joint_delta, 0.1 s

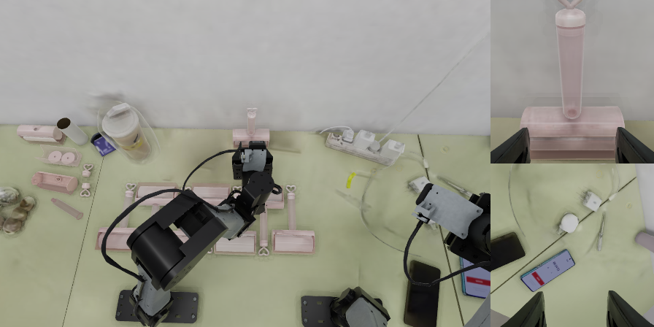R joints -40 65 88 -86 0 -100, 168 -371 314, 36 -30 -88, 78 -42 46, 43. L joints -43 115 43 58 -45 -10, 411 4 103, 98 4 -17, 4 -100 0, 60. Camera 57 11 811, 39 1 -92, 3 -100 0

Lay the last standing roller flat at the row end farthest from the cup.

R500500500500500500501 L503502502497502500501
